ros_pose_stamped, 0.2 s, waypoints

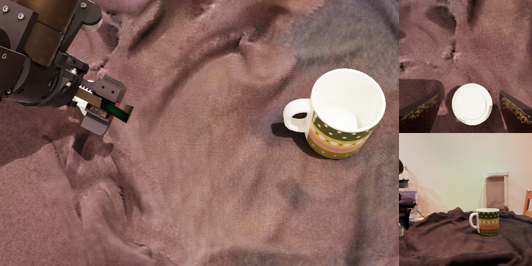R 385 -106 41, 44 -12 -89, -27 -96 0, 58. Camera 62 -317 630, 45 11 -88, 23 -97 0
pose: {position: {x: 0.3851, y: -0.1063, z: 0.0409}, orientation: {x: 0.963, y: -0.134, z: 0.232, w: 0.030}}
gripper: {position: 0.0580}

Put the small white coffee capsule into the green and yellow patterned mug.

pose: {position: {x: 0.3854, y: -0.1079, z: 0.0397}, orientation: {x: 0.962, y: -0.135, z: 0.233, w: 0.037}}
gripper: {position: 0.0583}
